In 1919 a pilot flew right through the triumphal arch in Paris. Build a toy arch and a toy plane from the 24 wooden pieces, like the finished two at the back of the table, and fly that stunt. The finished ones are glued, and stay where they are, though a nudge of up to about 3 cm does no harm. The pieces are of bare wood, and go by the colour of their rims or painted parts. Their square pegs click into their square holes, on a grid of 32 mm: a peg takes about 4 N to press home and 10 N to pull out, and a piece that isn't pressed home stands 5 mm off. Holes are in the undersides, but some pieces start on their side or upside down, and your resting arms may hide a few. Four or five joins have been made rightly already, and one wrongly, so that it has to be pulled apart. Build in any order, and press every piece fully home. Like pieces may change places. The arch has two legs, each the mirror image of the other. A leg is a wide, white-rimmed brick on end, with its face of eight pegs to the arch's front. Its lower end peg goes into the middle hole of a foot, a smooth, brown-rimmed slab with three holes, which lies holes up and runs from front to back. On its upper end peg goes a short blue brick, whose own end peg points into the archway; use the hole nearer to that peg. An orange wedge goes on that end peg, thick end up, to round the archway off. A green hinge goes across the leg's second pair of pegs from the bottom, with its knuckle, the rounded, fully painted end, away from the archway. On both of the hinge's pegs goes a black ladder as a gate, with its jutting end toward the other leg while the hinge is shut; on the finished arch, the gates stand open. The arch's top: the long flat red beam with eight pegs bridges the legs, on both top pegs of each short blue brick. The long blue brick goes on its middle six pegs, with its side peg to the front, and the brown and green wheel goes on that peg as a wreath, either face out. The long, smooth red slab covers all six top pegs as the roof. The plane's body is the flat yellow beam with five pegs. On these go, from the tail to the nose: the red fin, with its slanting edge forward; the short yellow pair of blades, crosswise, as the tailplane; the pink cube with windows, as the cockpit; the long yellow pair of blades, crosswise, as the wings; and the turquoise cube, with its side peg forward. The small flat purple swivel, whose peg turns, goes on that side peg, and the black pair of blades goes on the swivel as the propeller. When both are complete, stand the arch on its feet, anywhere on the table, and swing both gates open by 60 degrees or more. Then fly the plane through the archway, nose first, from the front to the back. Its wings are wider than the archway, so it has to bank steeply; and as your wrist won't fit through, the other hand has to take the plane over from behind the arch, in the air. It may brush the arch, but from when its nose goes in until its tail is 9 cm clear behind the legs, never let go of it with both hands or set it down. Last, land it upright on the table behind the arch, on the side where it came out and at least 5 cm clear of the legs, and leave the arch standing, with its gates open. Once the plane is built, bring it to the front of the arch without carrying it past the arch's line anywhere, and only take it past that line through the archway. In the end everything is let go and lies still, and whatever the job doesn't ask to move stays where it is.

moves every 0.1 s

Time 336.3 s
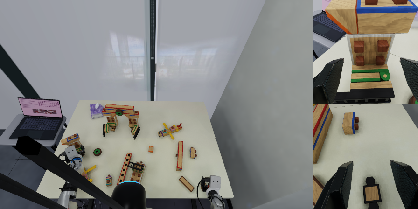C547 R578727322506550586599504490046e556693243 L378719364452530582586501550069e405700280

R498530472499492497500 L527478485500501495475
R496531473498493497500 L530481486500502494484
R497521483498495498500 L532489486498503494500
R498511491498497499500 L535497487497503494500
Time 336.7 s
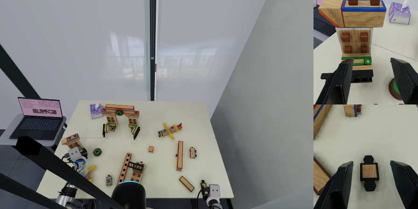C547 R578735315502550587600502496046e553696240 L387715359456535582588498548048e403698276

R498504496 L535502486496503494500
R498503497 L535504485495503494500
R498502498 L534507483494504495500
R498502498 L533508482493504495500
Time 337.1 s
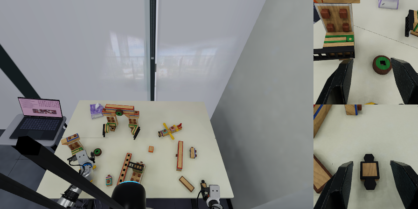C547 R578736315501551586600502497046e553696240 L400718354462544581590496544048e403698273

R499502498 L532509480493504496500e503512495
R499501498 L532509479492504496500e503513495
L530509478492505497500
L527508476492505499500
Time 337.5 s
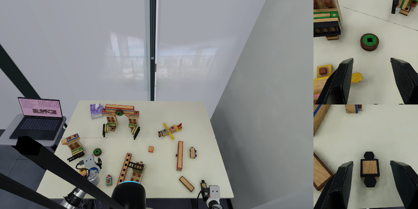C547 R577736314501551586600502498046e553696240 L412722347469553579592496539048e404701272

L528510473492505499500
L528510473492505499500
L527509471493506500500
L525509469493506501500
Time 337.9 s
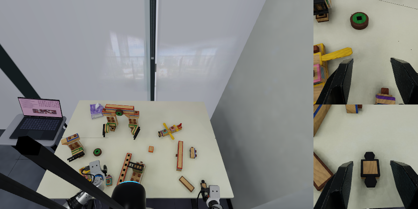C547 R577736314501551586600502498046e553696240 L423726336475561575595500531048e404702269

L523508471495506502500
L517505480497504501500
L513508484496503500500
L509509487496502499500
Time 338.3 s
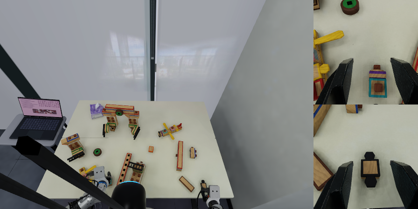C547 R577736314501551586600502498046e553696240 L429728329479564573597502526048e404703268

L508511488495502498500e498494497
L507510490496502498500e497492498
L505508492497502498500
L505508493497501498500
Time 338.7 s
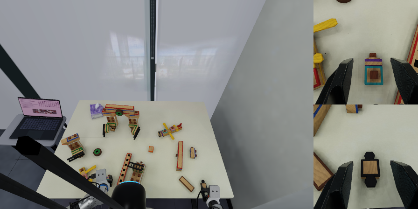C547 R577736314501551586600502498046e553696240 L432731326483569571597502523048e403701267

L504506494
L504506495498501499500
L504506494e498495500
L502505496498501499500e497493501
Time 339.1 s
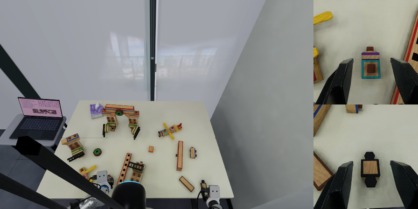C547 R577736314501551586600502498046e553696240 L434733324485571569598501521048e403701266

L501503497
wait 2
L499501499
L499501499
hold
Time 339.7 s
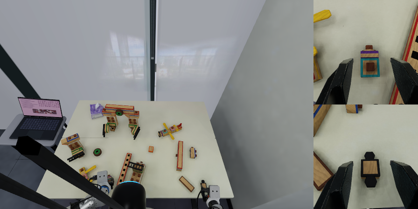C547 R577736314501551586600502498046e553696240 L434734323485571569598501520048e403701267

R500509505 L498511502
R500517508 L498519505
R501522507 L497521506
R502521504 L497518506
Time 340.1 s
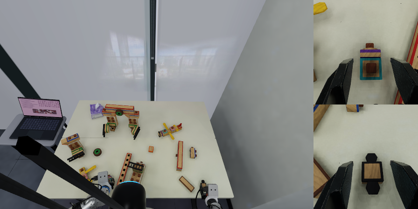C547 R577739317500550586600502499046e553699242 L434738324486572568598500521048e404703266

R502518504 L498515505
R501515505 L498513505
R500512504 L499510505
R500509502 L499507504
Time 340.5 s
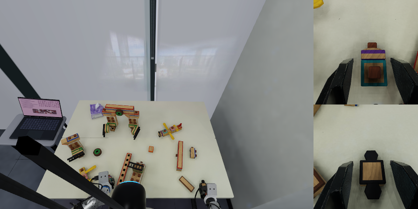C547 R577744319501551586600501498046e553702245 L433743326485572568598500521048e405706265

R500508502 L500507503
R500509503 L500507503
R500510504 L500508504
R500508503 L500506504
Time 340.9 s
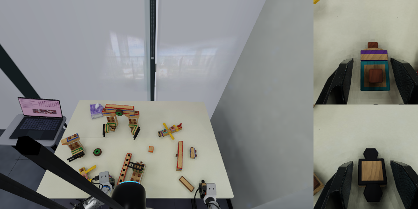C547 R578747319501551586600501498046e553704247 L433746326485572568598500521048e406707265

R499506502499501500460 L500503503500500501460
R499503501499501500460 L501501501500500501460
R499502501499500500467 L501500501500500500465
R498501501500499500470 L501500500500500500470
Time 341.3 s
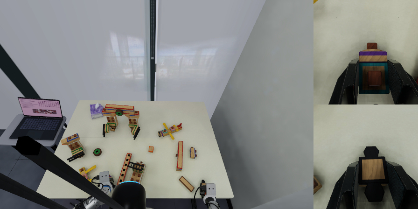C547 R578748320502552586600501497031e553704247 L433746327485572568598501521031e406708266

R498501502500499500470 L501500500500500500470
R499501501499500500470 L501500500500500500470
hold
hold
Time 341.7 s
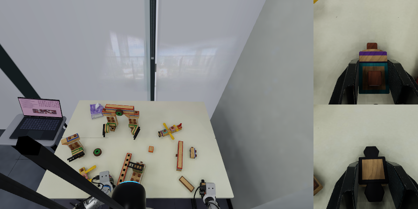C547 R577748320501552586600501498031e553704247 L433746327485572568598501521031e406708266

hold
hold
R500495500 L500494500
R500489500 L500488500
R498480502501499501490 L501479503501500499490
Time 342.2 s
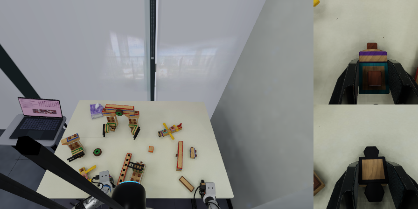C547 R577747320501554584600501498031e553703247 L433744327485572568598501521031e406707267

R498471505504499501490 L501474506503500499490
R488469514507495501490 L501474519507501496490
R480469521509491502490 L501477529511502494490
R479474522509491502490 L500482531511502494490
